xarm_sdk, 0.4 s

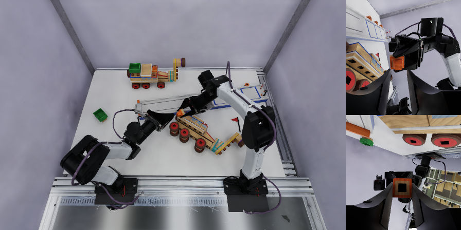R 302 -9 185, -14 66 -74, -87 -44 -23, 31. L 279 46 195, 75 -66 6, -19 -13 97, 29. Camera -173 15 960, 51 2 -86, 1 -100 -2
right.set_servo_cartesian([301.6, -8.9, 185.0, -162.5, 39.4, -51.8])
right.set_gripper_position(313)
left.set_servo_cartesian([278.9, 45.6, 195.1, 86.5, -12.9, 49.6])
left.set_gripper_position(293)

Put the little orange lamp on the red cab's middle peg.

right.set_gripper_position(0)
left.set_servo_cartesian([286.0, 26.8, 189.1, 88.0, -12.6, 50.1])
